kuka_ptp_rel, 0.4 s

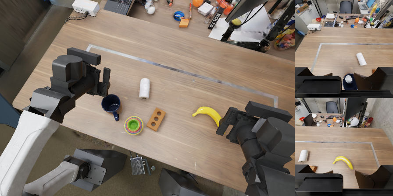R joints 1 72 72 -42 -1 -1, 333 -244 224, 74 2 -67, 3 -100 0, 74. L joints 1 73 71 -41 0 0, 339 256 209, 73 1 -69, 1 -100 -1, 74. Camera 160 2 770, 30 10 -95, 32 -95 0

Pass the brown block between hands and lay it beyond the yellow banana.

L: PTP_REL {A1 -8.47, A2 5.63, A3 3.35, A4 -4.22, A5 -4.50, A6 -5.18}
